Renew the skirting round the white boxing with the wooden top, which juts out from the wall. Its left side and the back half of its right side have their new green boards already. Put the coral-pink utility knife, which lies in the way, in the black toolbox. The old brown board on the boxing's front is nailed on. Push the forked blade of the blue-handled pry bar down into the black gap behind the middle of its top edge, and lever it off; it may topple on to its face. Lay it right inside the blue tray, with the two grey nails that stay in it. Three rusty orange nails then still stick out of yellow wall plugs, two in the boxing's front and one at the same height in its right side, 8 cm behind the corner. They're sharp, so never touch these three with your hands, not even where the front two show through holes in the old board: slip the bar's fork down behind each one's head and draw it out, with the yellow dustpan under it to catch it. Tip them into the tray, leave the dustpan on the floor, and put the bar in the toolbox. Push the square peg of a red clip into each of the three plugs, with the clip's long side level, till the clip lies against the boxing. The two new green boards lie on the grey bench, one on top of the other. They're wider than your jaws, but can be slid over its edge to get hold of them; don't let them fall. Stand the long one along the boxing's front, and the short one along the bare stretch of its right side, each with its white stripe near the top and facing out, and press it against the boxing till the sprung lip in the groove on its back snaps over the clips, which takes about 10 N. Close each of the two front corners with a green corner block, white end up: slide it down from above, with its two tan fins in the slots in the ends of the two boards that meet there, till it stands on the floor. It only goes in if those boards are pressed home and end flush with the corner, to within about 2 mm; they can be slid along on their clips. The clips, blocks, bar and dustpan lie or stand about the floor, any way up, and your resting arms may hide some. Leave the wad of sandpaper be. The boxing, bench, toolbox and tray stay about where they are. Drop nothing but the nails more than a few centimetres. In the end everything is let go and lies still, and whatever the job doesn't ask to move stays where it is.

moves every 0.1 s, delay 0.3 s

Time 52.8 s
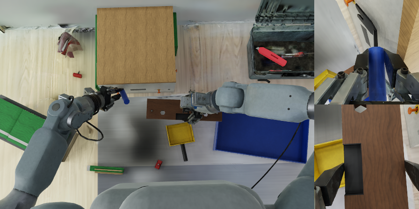C580 R529809300458591502503499600080e621677277 L468796317551576541514445583020e403716202

R538491498
R524494497
R524496495500501500490
R530496494
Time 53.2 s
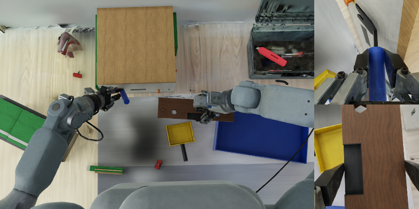C580 R539806300458591502505500600080e629673270 L468796317551576541514445583020e403716202

R540498494499502499490
R525500496e512497482
R525503495e511500481
R530504493499502500490
